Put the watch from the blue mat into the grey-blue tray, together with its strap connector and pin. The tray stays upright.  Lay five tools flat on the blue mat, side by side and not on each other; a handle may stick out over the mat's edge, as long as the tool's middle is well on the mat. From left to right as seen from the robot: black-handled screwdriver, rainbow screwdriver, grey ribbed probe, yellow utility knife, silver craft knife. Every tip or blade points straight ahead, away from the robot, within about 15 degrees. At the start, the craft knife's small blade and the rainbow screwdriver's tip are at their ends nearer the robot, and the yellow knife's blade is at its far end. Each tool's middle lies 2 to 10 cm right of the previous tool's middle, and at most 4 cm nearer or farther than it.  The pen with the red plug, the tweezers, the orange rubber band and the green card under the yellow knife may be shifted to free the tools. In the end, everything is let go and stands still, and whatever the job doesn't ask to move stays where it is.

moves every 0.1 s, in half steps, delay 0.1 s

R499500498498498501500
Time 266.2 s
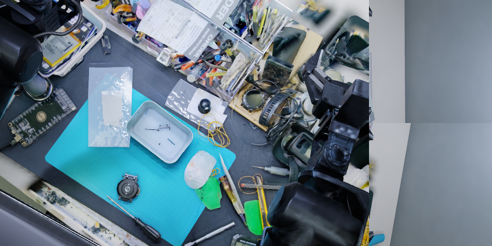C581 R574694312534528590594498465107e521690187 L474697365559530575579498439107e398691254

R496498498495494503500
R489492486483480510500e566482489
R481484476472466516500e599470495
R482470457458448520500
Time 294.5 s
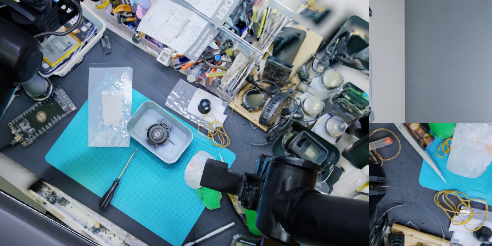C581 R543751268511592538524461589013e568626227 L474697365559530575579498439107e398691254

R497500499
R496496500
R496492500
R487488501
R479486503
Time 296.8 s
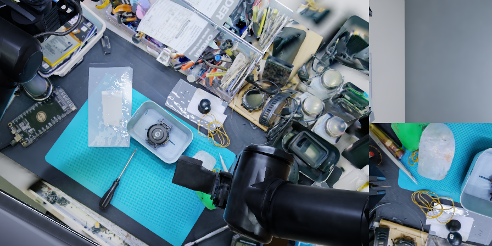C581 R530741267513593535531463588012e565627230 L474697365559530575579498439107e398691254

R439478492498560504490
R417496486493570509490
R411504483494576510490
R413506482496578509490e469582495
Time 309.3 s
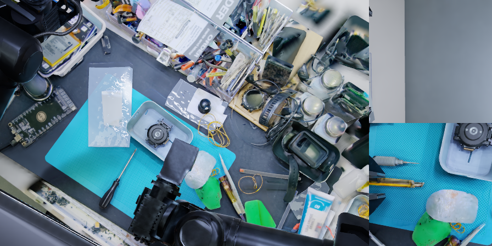C581 R491741244503600497594497466023e563653216 L474697365559530575579498439107e398691254

R607490527499426475500
R618496535503420470500
R615496537506420471500
R591500528507436477500
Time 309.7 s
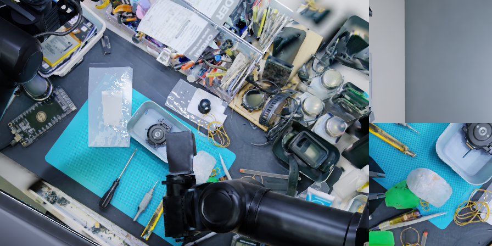C581 R513741248520598504595479523023e566641223 L474697365559530575579498439107e398691254

R571504521509452483500
R538504510504474491500
R516500504500492496500
R505500504
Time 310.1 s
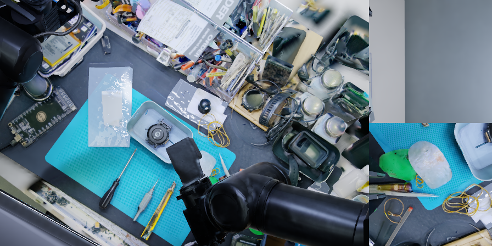C581 R522741250526596512586471542023e567636225 L474697365559530575579498439107e398691254

R504498502
R502498503
R502498503
R502498503
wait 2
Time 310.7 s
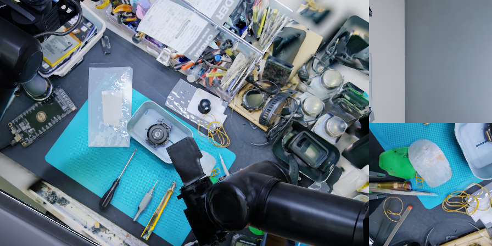C581 R522741251526596513586471542023e566636225 L474697365559530575579498439107e398691254

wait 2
R503508501
R504514502
R508534502500498500500
R511552503
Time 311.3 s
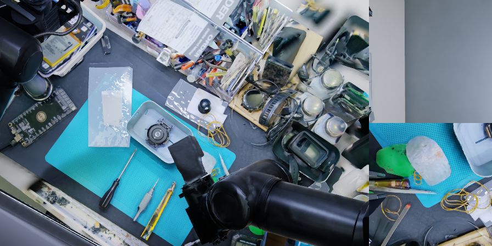C581 R523744252526596514585470543023e566637226 L474697365559530575579498439107e398691254

R509544499
R505528497
R502516499
R501512497
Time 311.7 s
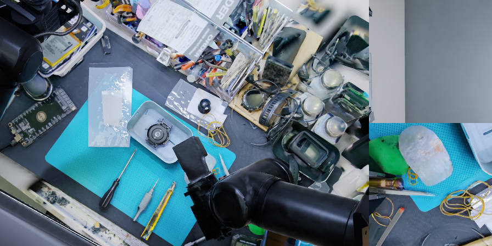C581 R525751253526596514585471543023e565639226 L474697365559530575579498439107e398691254

R498508497500500500485
R498504497500500500485
R496500498498500501490
R496498498498500501492
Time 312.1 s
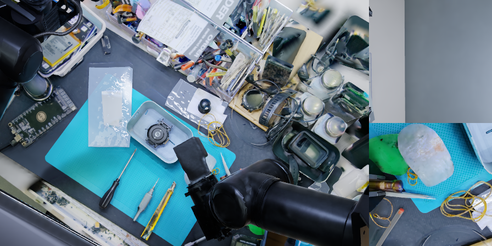C581 R525751253526596514585471543016e564640226 L474697365559530575579498439107e398691254

R496488498500500500492
R497480499500500500492
R500456500
R502436503
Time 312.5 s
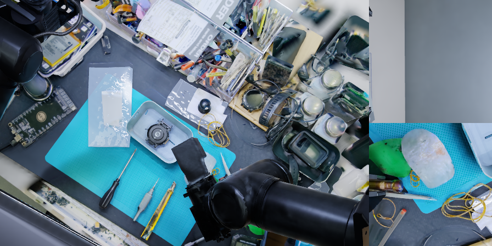C581 R524747251526596512585471544016e565638225 L474697365559530575579498439107e398691254

R502446508e518478483
R502466508e513490483
R500486500
R498496497
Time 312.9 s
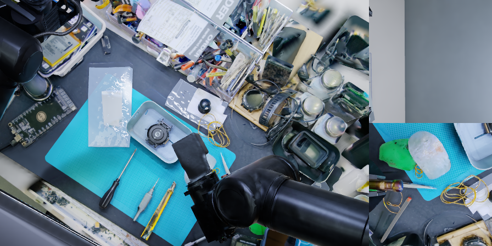C581 R525739252526596513585471544016e568634224 L474697365559530575579498439107e398691254

hold
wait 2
R495500499500494500490
R488500500501488502490
R461500497498460504490
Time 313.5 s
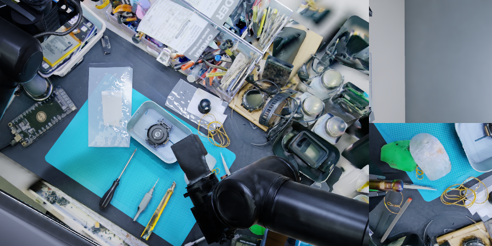C581 R524739252525596515584471547016e567634225 L474697365559530575579498439107e398691254

R440500496498434504490
R419498497496414505490
R410498493493404504490
R405498493494400501490e442496567
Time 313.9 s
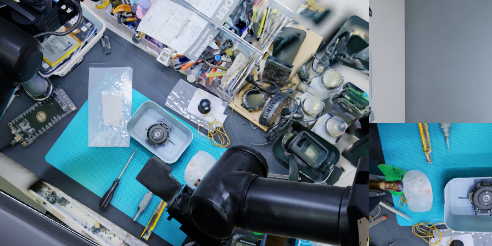C581 R509739252510597522544476586016e560632235 L474697365559530575579498439107e398691254

R407498492494400501490e435490566
R404498487491402501490
R411498487492400498490
R419498492495404496490e409450566
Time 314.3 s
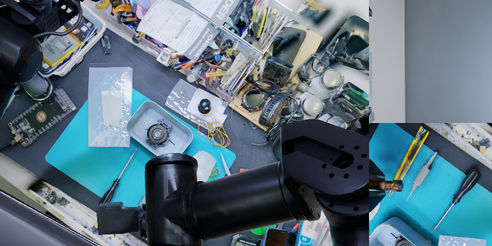C581 R488739250493598518475481595016e546628248 L474697365559530575579498439107e398691254

R433498493496410493490e433472540
R432502487495418496490
R435504488497422495490
R453524488497442495490e502544492
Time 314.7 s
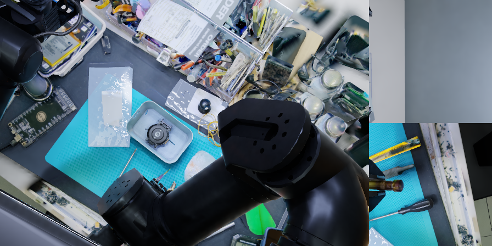C581 R474739250488599511423484562016e535625255 L474697365559530575579498439107e398691254

R467542487496460498490
R487554489496482498490
R494556494e506560483
R498542492e515552477
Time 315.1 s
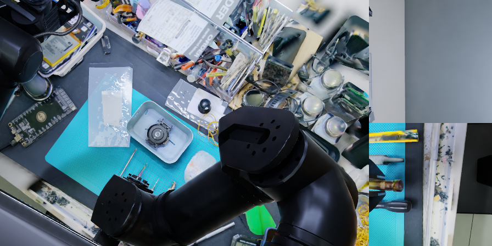C581 R469748250488599508413486546016e535633253 L474697365559530575579498439107e398691254

R500526488
R499512494498502501514
R500506496498500501510e521524481
R501504497498500501507e519520482
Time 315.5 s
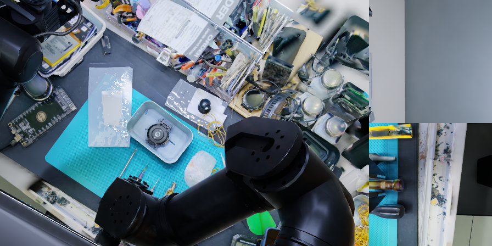C581 R469751249488599507412486546024e537639251 L474697365559530575579498439107e398691254

R500504496
hold
hold
hold
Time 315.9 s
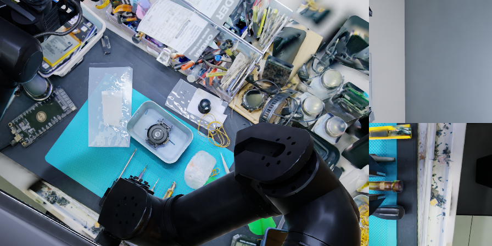C581 R470751248488599506413486548024e539641249 L474697365559530575579498439107e398691254

hold
R499494498
R500486500
R503464501e531498482
R508444502e544492476
